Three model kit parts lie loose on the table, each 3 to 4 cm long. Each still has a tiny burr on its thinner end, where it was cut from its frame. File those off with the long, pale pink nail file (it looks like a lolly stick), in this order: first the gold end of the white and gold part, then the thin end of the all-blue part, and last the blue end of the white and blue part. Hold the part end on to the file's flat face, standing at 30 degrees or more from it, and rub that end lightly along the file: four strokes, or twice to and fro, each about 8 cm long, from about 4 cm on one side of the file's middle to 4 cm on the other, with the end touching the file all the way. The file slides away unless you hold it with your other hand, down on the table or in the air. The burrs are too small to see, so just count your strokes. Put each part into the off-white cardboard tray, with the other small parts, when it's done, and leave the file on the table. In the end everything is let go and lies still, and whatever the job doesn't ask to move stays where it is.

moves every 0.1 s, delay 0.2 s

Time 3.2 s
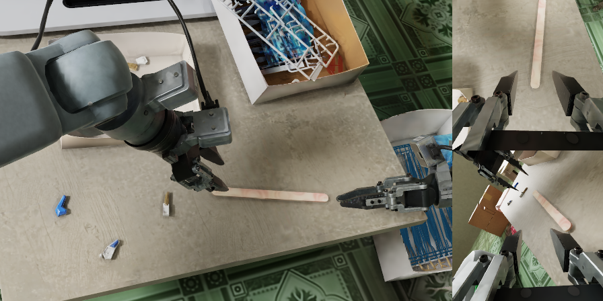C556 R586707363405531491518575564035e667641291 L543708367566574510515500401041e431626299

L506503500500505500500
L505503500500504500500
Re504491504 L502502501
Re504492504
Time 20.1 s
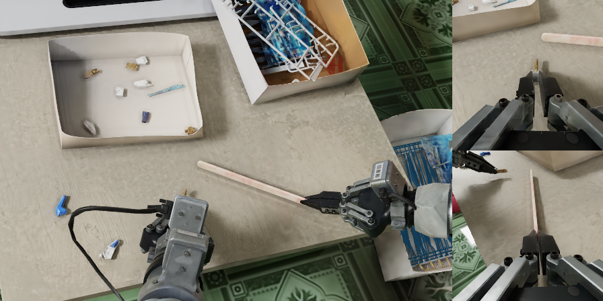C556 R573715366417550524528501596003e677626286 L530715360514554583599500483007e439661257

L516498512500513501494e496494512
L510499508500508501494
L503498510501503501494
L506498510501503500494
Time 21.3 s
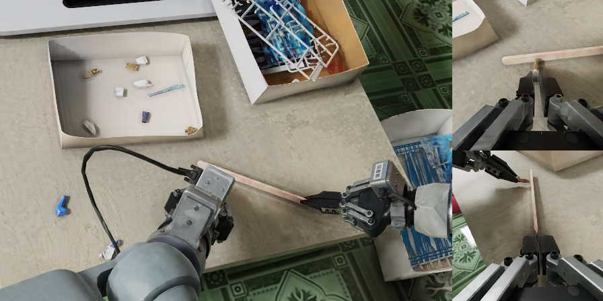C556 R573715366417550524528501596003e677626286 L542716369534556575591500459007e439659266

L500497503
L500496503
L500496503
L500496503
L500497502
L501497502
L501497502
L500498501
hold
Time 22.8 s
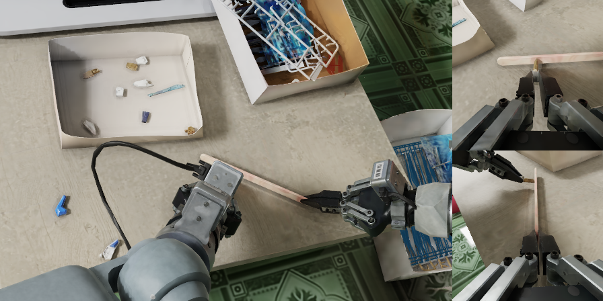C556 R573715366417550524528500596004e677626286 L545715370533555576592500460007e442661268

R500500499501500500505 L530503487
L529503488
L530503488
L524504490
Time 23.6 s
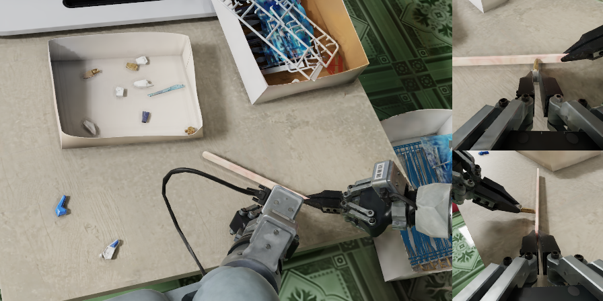C556 R574716366417551525529500596004e677626286 L564715364533556576592500460007e455669270

L472502509
L468501512
L470500511
L470500511
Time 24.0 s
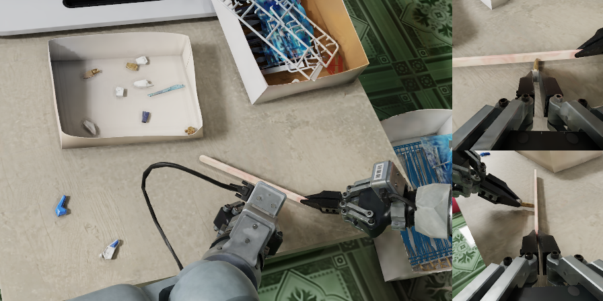C556 R573715366417550525528500596004e677626286 L557716365534556575591500459007e450666269

L470501510
L476501508
L482501506
L497501501
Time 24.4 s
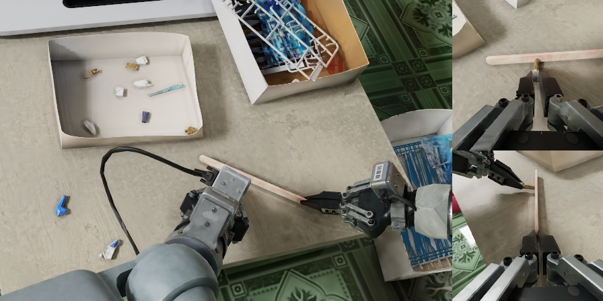C556 R573715366417550524528500596004e677626286 L546716369534556576591500459007e442661268

L507501497e507507496
L520501492e515513497
L527502489
L529502488
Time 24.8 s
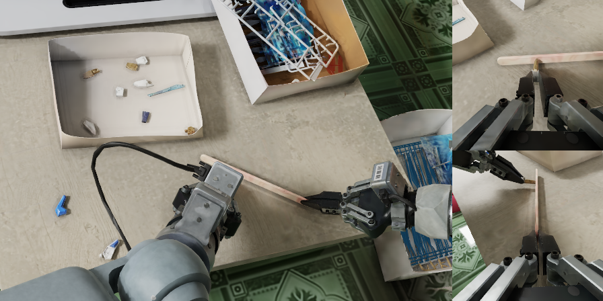C556 R573716366417550525528500596004e677626286 L545715370533555576591501460007e442661267

L529503488
L529504488
L530504487
L524504489
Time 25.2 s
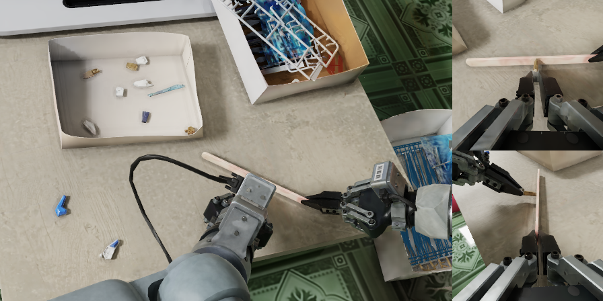C556 R574716366417550525528500596004e677626286 L556715367533555576592500460007e450667268

L519503491
L504503497
L495502500
L482502505
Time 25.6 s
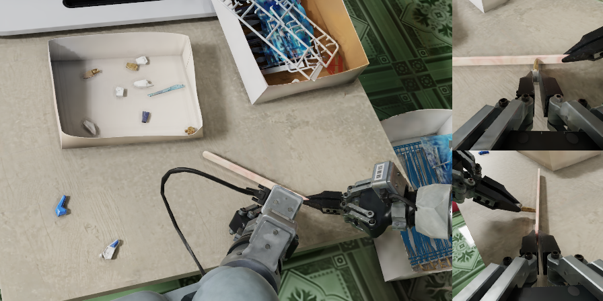C556 R574716366417551525529500596004e677626286 L563715364533556576592500460007e455670269

L472502509
L468501512
L472500510
L482500507
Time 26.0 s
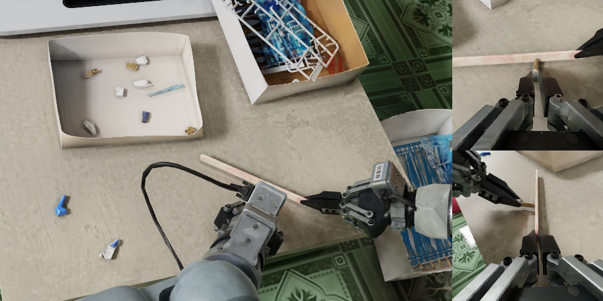C556 R573715366417550524528500596004e677626286 L557716365534556575591500459007e451667268

L485500506
L485501505
L484501505
L488501504
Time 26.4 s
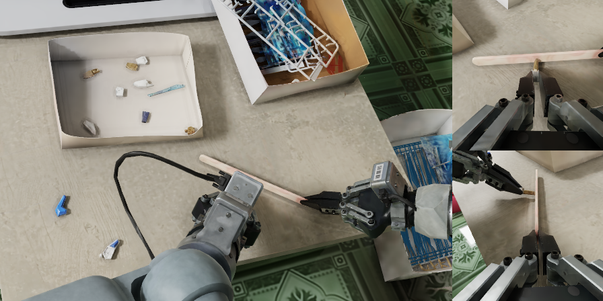C556 R573715366417550524528500596004e677626286 L550716368534556575591500459007e445664267

L491501503
L491501503
L491501502
L491501502
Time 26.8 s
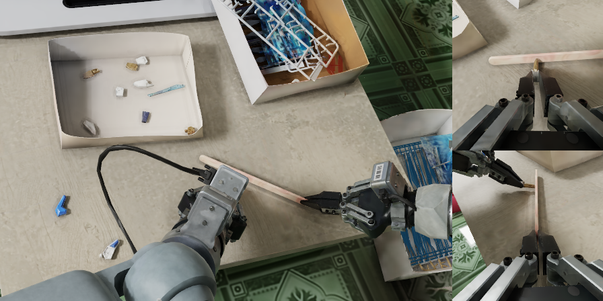C556 R573715366417550524528500596004e677626286 L546716369534556576591500459007e442662267

L491501502
L494501501
L497501500
hold
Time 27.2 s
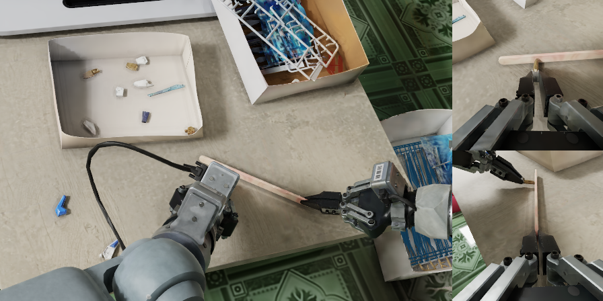C556 R573715366417550525528500596004e677626286 L543716370534556576591500459007e441661266

hold
hold
L497494493499499500494
L496486487498498500494
L491472495495493501494
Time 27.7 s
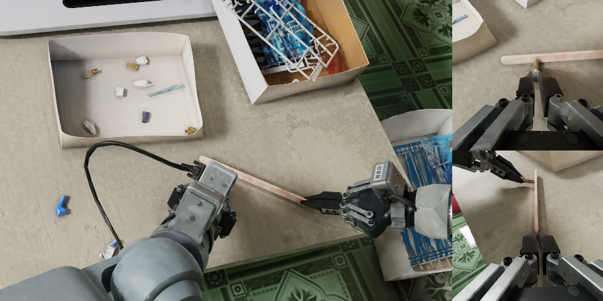C556 R573715366417550524528500596004e677626286 L542715370533556576592500460007e441660266

L487462506492489501494
L483468518494490500494
L477485522495492500494
L472499521495492501494e494489519
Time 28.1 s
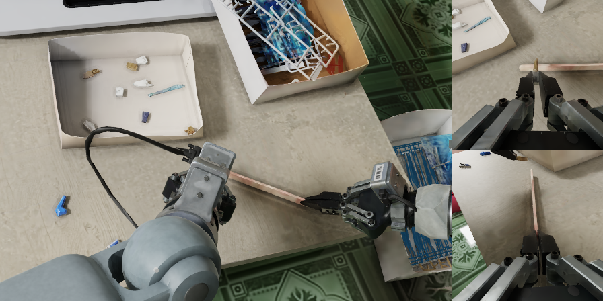C556 R573715366417550524528500596003e677626286 L536705370524563574596498471007e441661267

L471501522495492501494e491485522
L469503523495493502494
L469504522495493502494
L469505522495492502494
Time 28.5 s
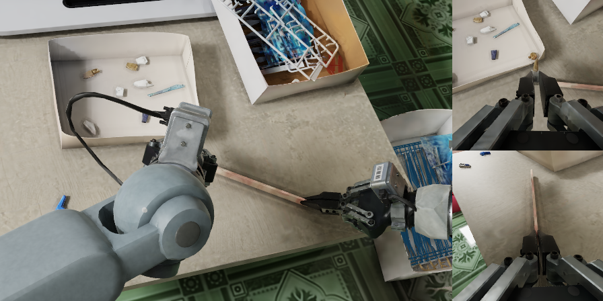C556 R573716366417550524528500596003e677626286 L526703378516569571598496482007e440658273

L470505522495492501494e493484521
L472504521495493501494e490479523
L467503523496493503494
L469505522495493502494
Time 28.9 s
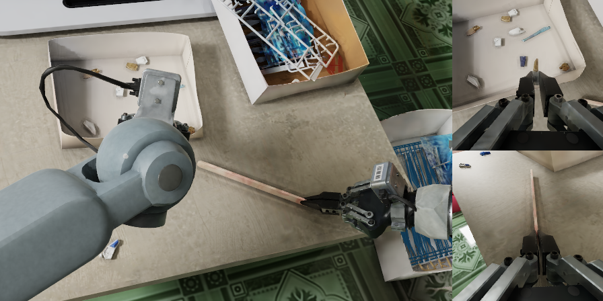C556 R573716366417550524528500596003e677626286 L514705387508574567600496493007e439654279

L471506520495493502494e497485518
L482503514497495501494e494483517
L485508509498496502494
L487513507497496501494
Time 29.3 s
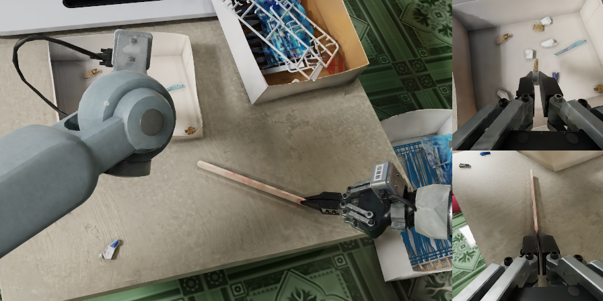C556 R573716366417550524528500596003e677626286 L503705395500578563600498503007e437649285

L488514507497497501494
L490511507497497501494e498488511
L494508504e496486512
L495507502
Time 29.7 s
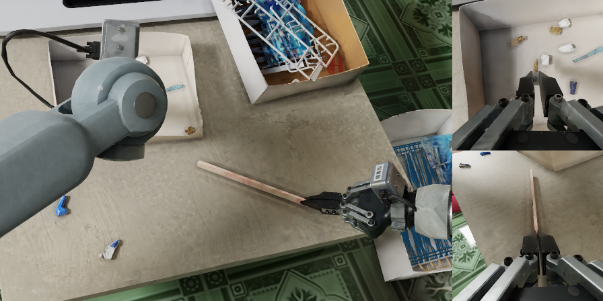C556 R573715366417550524528500596003e677626286 L498709398496580560600499508007e437647288

L497510499
L499512498
L499512498499499500494e499495505
L500511498e500494507
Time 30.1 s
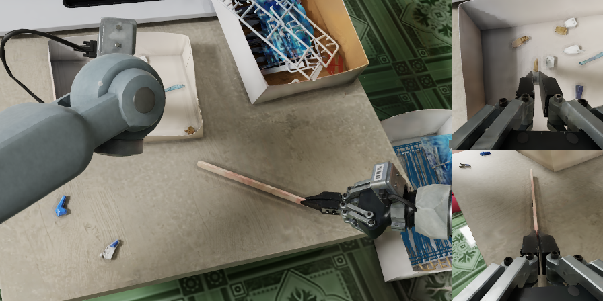C556 R573715366417550524528500596003e677626286 L497711399495580560600500509007e436644291

L499508500
L498505500499499501514
L499504499499500501513
L502502499499500500510
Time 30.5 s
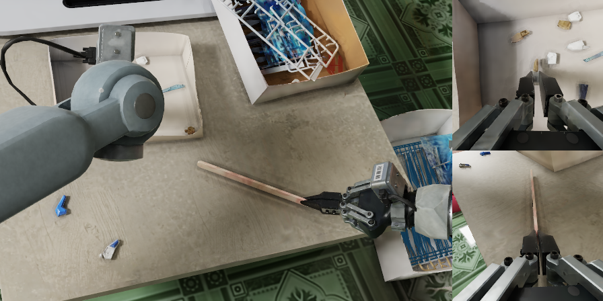C556 R573715366417550524528500596003e677626286 L497714399494581559599500510008e436642292

L500502499
L500502499
L501502499
L501502499
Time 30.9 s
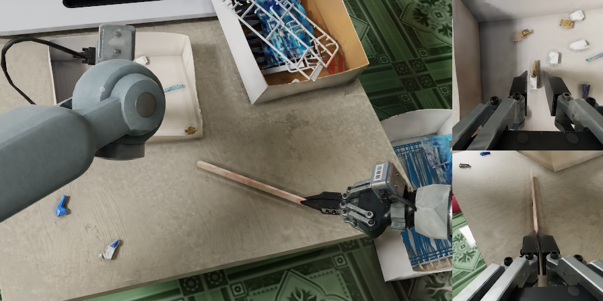C556 R573715366417550524528500596003e677626286 L497714399494581558599500511018e436642292

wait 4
L500490500502502500500
L500479500503503500500
L499466491506507499516
L500458483509510498516
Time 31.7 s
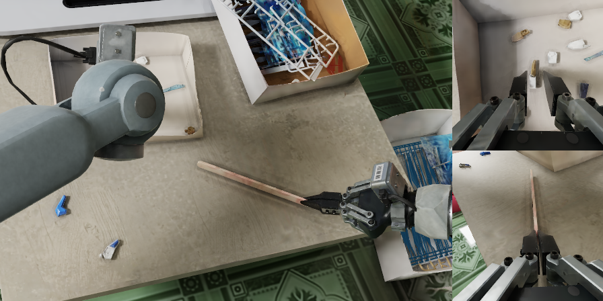C556 R573715366417550524528500596003e677626286 L497713398495581559600500509018e435641291

L499473472509510499512
L503490465508509498500
L503502463506508499500
L500503464506507499500
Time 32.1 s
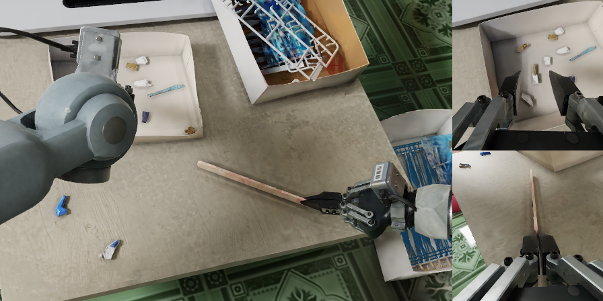C556 R573715366417550524528500596003e677626286 L495701392503573568600498497034e425635281

L501504463506507498500
L499506463505507499500
L499507463505507499500
L496507463506507499500
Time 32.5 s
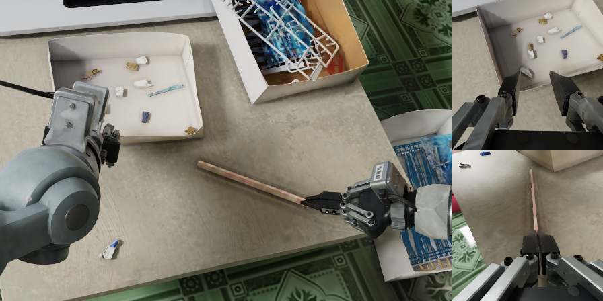C556 R573715366417550524528500596003e677626286 L495702378512566574599498486035e417630267

L495509465504507499500
L492509469504506499500
L490507475505505499500
L490509477503504500500
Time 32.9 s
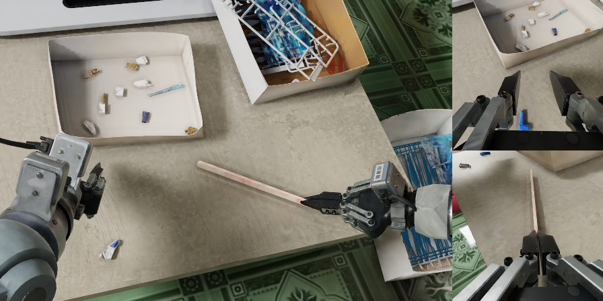C556 R573715366417550524528500596003e677626286 L493704365520559578597498476035e412623256

L491507482502503500500
L493505488502502500500
L493505491502502500500
L494504492
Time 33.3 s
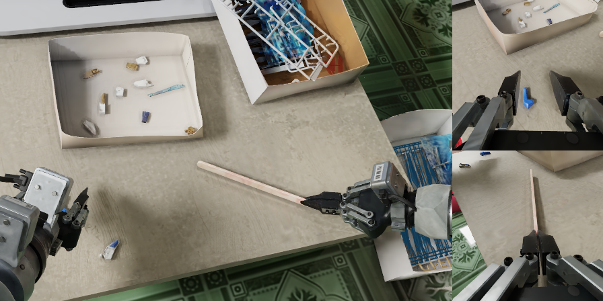C556 R573715366417550524528500596003e677626286 L490707357525555580596499471035e410617250

L492504493501501500500
L494502494502502500500
L493503494
L494503494501501500500
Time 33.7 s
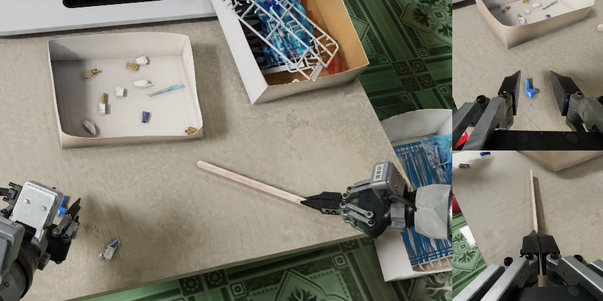C556 R573715366417550524528500596003e677626286 L488708354528553580595499468035e410615248

L496502495
L496502497
L498500499
hold
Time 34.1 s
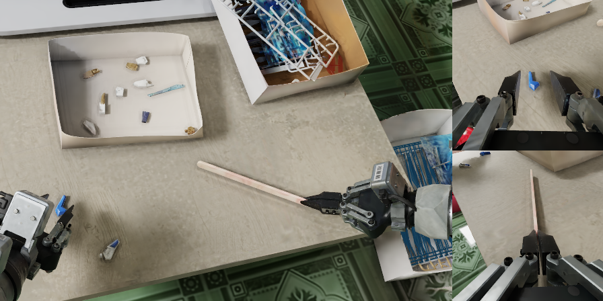C556 R573715366417550524528500596003e677626286 L487709352529552580594500467035e410614247

hold
hold
hold
L501506503
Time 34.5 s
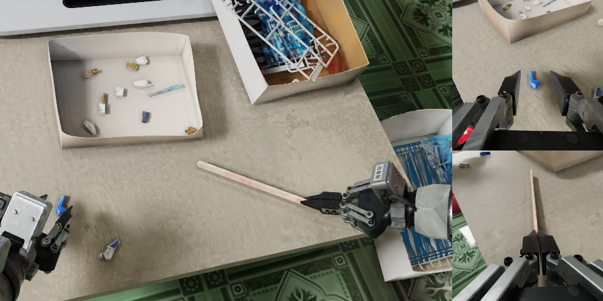C556 R573715366417550524528500596003e677626286 L486709352529552581594500467035e410614247

L503512505500498500500
L503510504
L503508503
L501508504
L502509504501499500500
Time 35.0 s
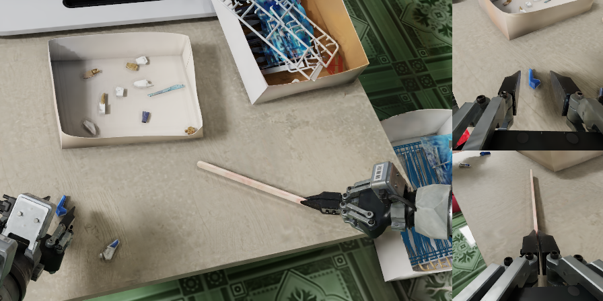C556 R573715366417550524528500596003e677626286 L487713353527552581595500468035e410617248

L501507502
L502507501
L501506502
L501507501
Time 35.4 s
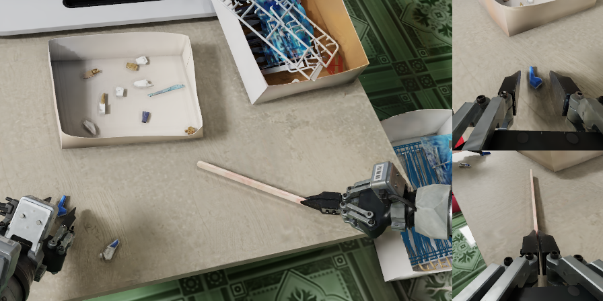C556 R573715366417550524528500596003e677626286 L487715354526551582595500469035e411620250

L501505501
L501504500
L501503500
L501502500499500500465
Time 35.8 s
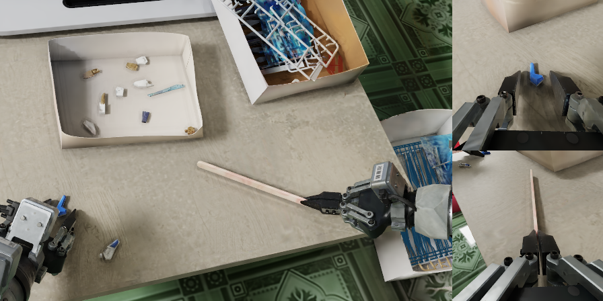C556 R573715366417550524528500596003e677626286 L487717355526551582595500469035e412621250

L501502500499500500465
L501502499499500500476
L501502499500500500488
L501502499500500500488
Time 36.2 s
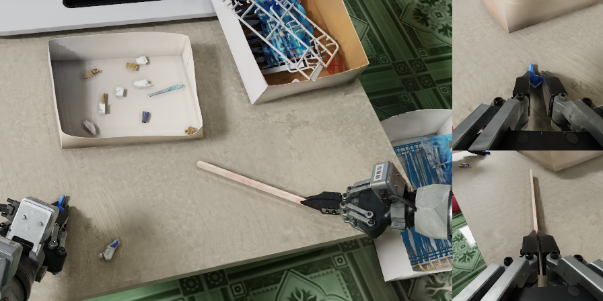C556 R573715366417550524528500596003e677626286 L487718355526551582595500469013e412622250

L501502499499500500488
hold
hold
hold
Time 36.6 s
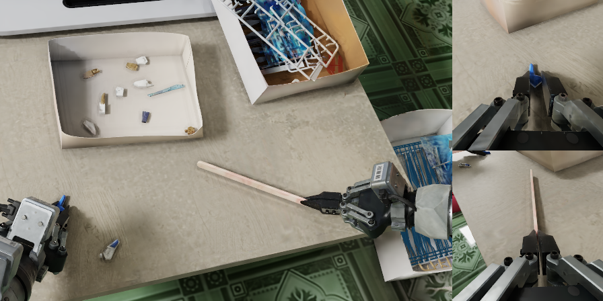C556 R573715366417550524528500596003e677626286 L488718355526551582595500469014e412622250

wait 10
L505492500
L509482501
L523483505500502499490
L533488511
L536492511501502499490
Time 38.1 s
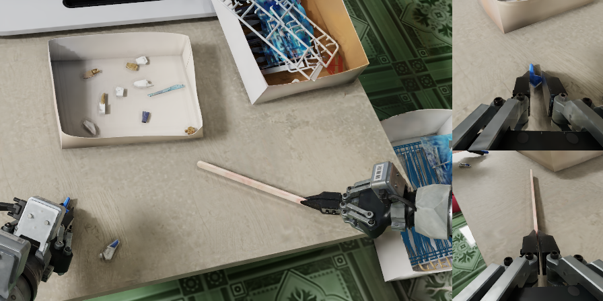C556 R573715366417550524528500596003e677626286 L490716354526554580595500469014e412622251

L536493511
L535494512501502500490
L536495511
L534495512501502500490e514525511
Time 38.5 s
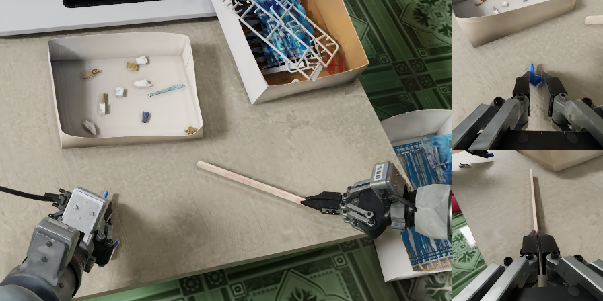C556 R573715366417550524528500596003e677626286 L504715357528554579594500466014e415629256

L535497511e516526511
L531497512501501499490
L532498511500502500490
L532498512
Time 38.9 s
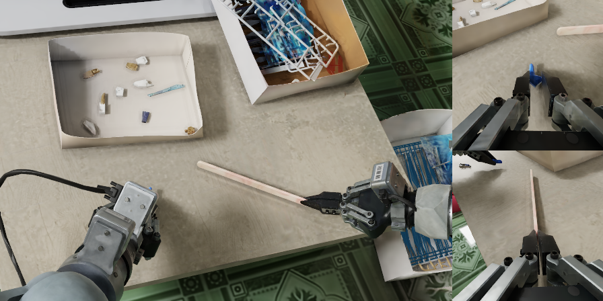C556 R573715366417550524528500596003e677626286 L519715361531555578593500463014e421640262

L535497512500502499490
L532498510
L525497511501501500490e519518508
L522498509e517516506
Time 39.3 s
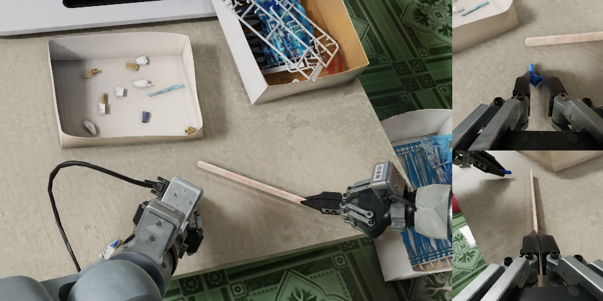C556 R573715366417550524528500596003e677626286 L533716364533556576592499461014e429648269

L514498508
L510498509501500500490
L508498511
L507497511
